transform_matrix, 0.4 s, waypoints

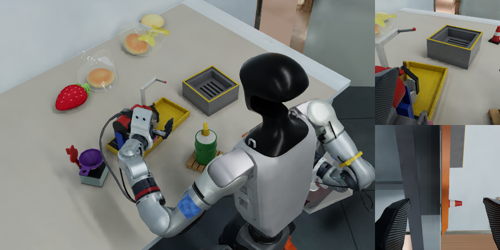R 72 -222 4, 100 9 -1, 1 -1 100, 60. L 319 97 174, 42 -90 -8, -91 -42 2, 81. Camera -424 649 1089, 52 -47 -72, -67 -74 0
right matrix: -0.088 0.008 0.996 0.072 0.996 -0.006 0.088 -0.222 0.007 1.000 -0.007 0.004; gripper: 0.060
left matrix: 0.048 -0.906 0.421 0.319 -0.062 -0.424 -0.904 0.097 0.997 0.017 -0.077 0.174; gripper: 0.081

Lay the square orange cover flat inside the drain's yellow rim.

right matrix: -0.082 0.003 0.997 0.102 0.997 -0.006 0.082 -0.219 0.007 1.000 -0.003 0.004
left matrix: 0.050 -0.906 0.421 0.319 -0.062 -0.423 -0.904 0.097 0.997 0.019 -0.077 0.174; gripper: 0.083
